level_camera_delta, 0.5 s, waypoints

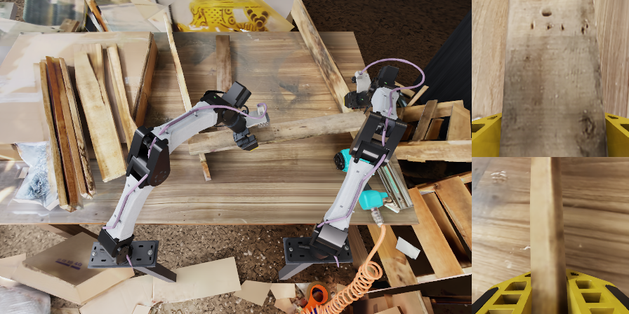R 458 819 734, -15 77 61, 98 5 18, 20. L 55 792 545, 55 83 9, 18 -2 -98, 75. Camera 903, -1 87 50, 100 1 0

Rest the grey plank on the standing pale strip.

R501500502501500499539 L500500501499499499519
